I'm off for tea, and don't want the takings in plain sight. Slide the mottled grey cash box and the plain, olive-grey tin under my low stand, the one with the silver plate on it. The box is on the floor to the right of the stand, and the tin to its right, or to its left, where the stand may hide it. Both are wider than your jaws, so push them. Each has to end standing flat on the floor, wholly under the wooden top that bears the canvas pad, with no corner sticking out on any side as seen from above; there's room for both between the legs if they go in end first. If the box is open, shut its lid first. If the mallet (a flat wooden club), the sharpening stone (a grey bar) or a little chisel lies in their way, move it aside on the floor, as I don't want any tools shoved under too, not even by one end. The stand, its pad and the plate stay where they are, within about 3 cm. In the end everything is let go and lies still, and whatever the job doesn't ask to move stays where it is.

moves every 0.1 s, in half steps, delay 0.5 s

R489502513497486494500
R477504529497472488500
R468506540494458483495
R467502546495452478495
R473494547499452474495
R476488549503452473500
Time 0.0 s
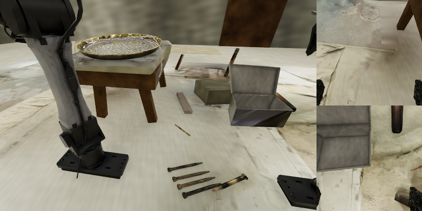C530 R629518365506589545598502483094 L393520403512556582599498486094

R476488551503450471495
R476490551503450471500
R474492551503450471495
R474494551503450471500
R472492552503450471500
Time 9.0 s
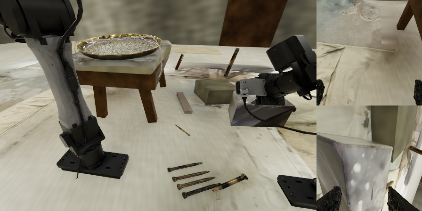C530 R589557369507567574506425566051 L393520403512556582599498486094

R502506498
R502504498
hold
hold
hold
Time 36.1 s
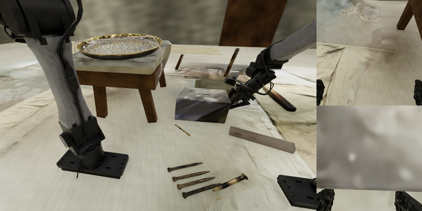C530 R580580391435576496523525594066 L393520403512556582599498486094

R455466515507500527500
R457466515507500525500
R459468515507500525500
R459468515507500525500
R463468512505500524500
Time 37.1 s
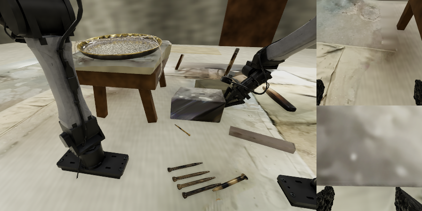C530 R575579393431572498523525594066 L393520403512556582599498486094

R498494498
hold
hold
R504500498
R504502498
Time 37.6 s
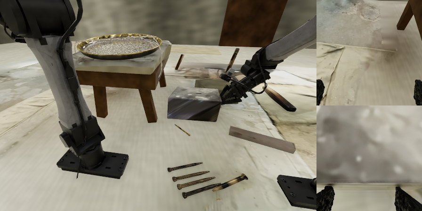C530 R571576394426567499521525594066 L393520403512556582599498486094

R476506503498500498500
R449512510
R423510515498500504500
R410510521499500508500
R410512523497502512500
R414514524497504512500
R417514530497504512500
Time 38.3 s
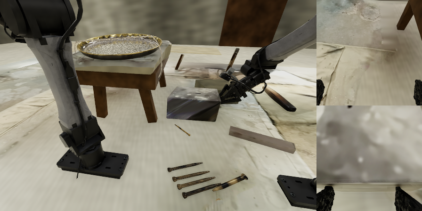C530 R570576395424565499521525594066 L393520403512556582599498486094

R417514532497504510500
R415514534499504510500
R414512538501504510500
R411506545505504509500
R411502547505504509500
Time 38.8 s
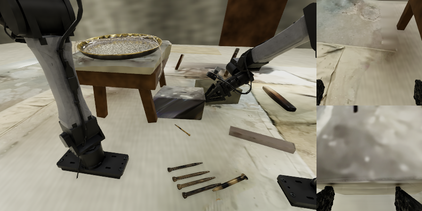C530 R553575397419559498517527595066 L393520403512556582599498486094

R411502549507504509500
R411502549505506507500
R411504549505506507500
R409502549505508507500
R409502547507510509500
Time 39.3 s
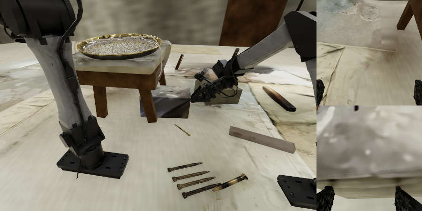C530 R538577398414551494514533593066 L393520403512556582599498486094

R407502545507512509500
R432502542509512505500
R437502544508512503500
R441500543508514503500
R441500545508514503500
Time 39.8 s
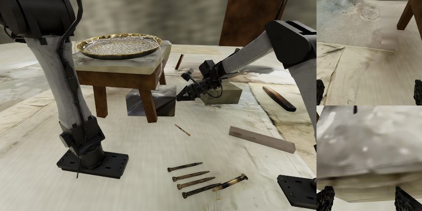C530 R522578402411544491510538592066 L393520403512556582599498486094

R453502542510514503500
R456502541510514501500
R460502541512514501500
R458502541512514501500
R460504539512514499500
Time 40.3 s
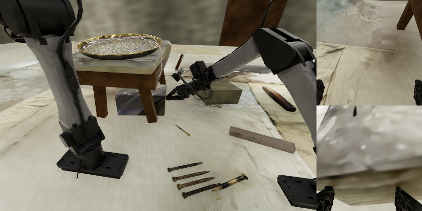C530 R510578404408539490508542590066 L393520403512556582599498486094

R462504539512514499500
R464506538512516499500
R464506536514516498500
R466506538514516498500
R470506538514516496500
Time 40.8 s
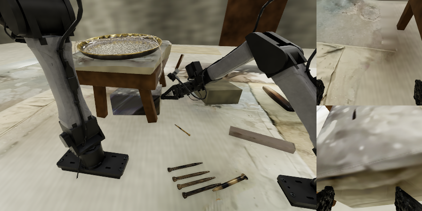C530 R505578405407535490507544589066 L393520403512556582599498486094

R472506537516516496500
R472506537516516496500
R472506537518516496500
R472506537518516496500
R472506537518516496500
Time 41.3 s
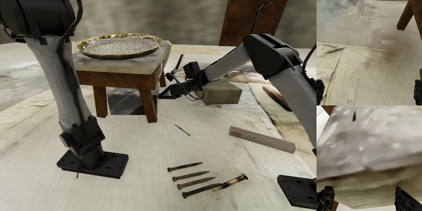C530 R502578405406534490507546588066 L393520403512556582599498486094

R472506537518516496500
R472506537518516496500
R499496530516514496500
R527486523514512496500
R554478516510510499500
R554476518510510497500
R566452529514514500500
R577438539516518500500
R589438534514518498500
R591440534514518498500
R593446536513522494500
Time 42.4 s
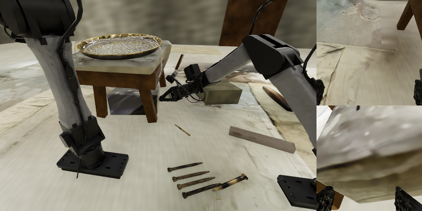C530 R504580402407533486505550587066 L393520403512556582599498486094

R595452539511524493500
R598454543513528492500
R575466540511524493500
R577468539511526491500
R580466543513526490500
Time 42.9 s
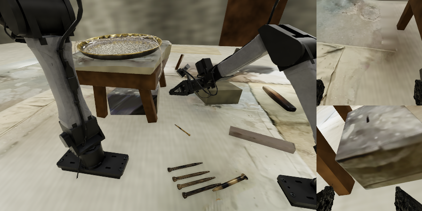C530 R516570403405529489504548588066 L393520403512556582599498486094

R592460544513530490500
R579466541511528491500
R583466543511528491504
R585470540511528491500
R596468543511530491500
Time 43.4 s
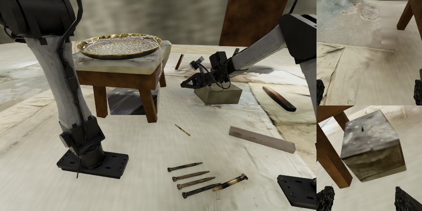C530 R529563407404527497510545589066 L393520403512556582599498486094

R583474539509528491500
R585472540511528491500
R587474538511528491500
R599472541511532491500
R585478536509530489500
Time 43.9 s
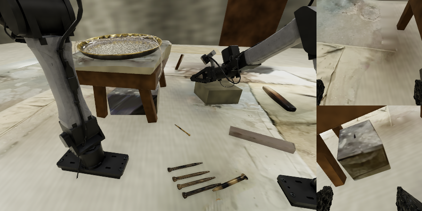C530 R541556411404526507518541589068 L393520403512556582599498486094

R589478536509530489500
R589480538509530489500
R601478541511532491500
R589480536509530491500
R591478538511530491500
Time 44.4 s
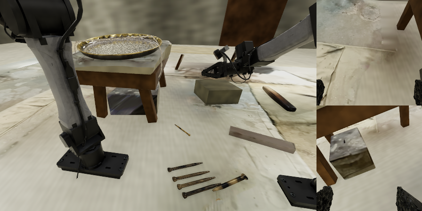C530 R556550417405524520528537589068 L393520403512556582599498486094

R593478538513530488500
R606476542515534488500
R591476540515532488500
R593478541517532488500
R596478543519532488500
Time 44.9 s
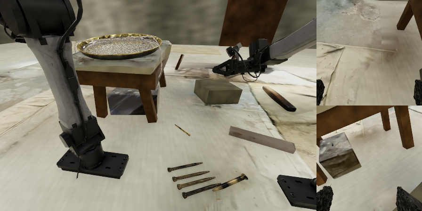C530 R568549420407523528535536586068 L393520403512556582599498486094

R610480548519536488500
R596482543517532488500
R600492543517534488500
R600500545515534488500
R612508549515538488500
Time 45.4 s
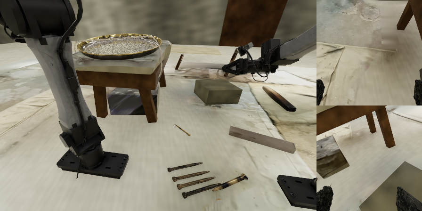C530 R581548424410522537543534583068 L393520403512556582599498486094

R598514543509534489500
R600532545507538487500
R600548547507540487500
R612560549507544487500
R602556545505542487500
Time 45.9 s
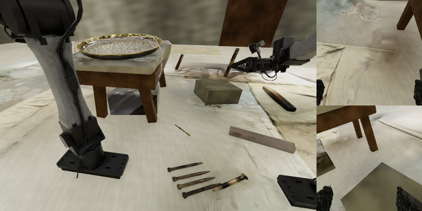C530 R594545427415519548552527581068 L393520403512556582599498486094

R604564544504544485500
R600570545506548483500
R606584548508552483500
R598574543504548485500
R591576542506548483500
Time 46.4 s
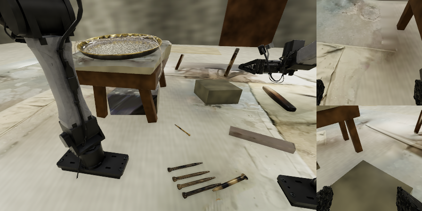C530 R606548430420517557559521578068 L393520403512556582599498486094

R585578540510550481500
R583586539512552481500
R581578537508550485500
R571564538508546485500
R563546541510542485500
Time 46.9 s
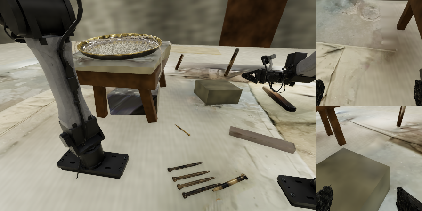C530 R615559433427518566568517571068 L393520403512556582599498486094

R555542540509540487500
R555544536505540489500
R548542533503538490500
R546536529503536490500
R546534529503534492500
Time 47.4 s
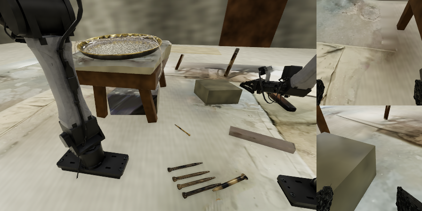C530 R618572434434519573575512565068 L393520403512556582599498486094

R547534527503534492500
R549536526501534492500
R547534527501534492500
R547528525501534492500
R549524524501534494500
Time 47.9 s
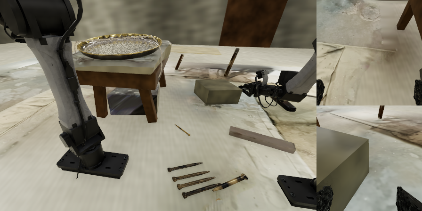C530 R618577436438518576578508562068 L393520403512556582599498486094

R551518522501532494500
R551520520499532494500
R551520520499532494500
R551520520499532494500
R548518519499530494500
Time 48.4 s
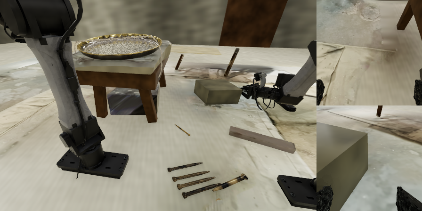C530 R618580437439518578579506560068 L393520403512556582599498486094

R544514517499526494500
R536506514500522496500
R528502513500516496500
R521502510500512498500
R515502506500508498500
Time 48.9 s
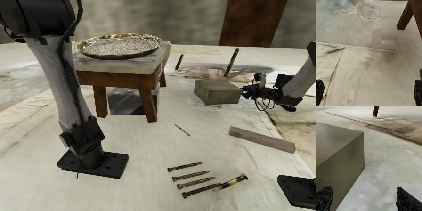C530 R619582438443518580582506557068 L393520403512556582599498486094

R510500503
R506500501
hold
hold
hold
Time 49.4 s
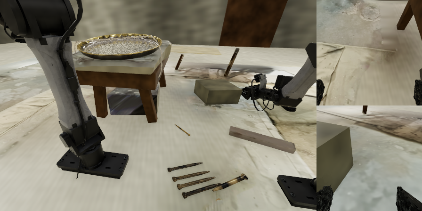C530 R622582440450519584586504551068 L393520403512556582599498486094

hold
hold
hold
hold
hold
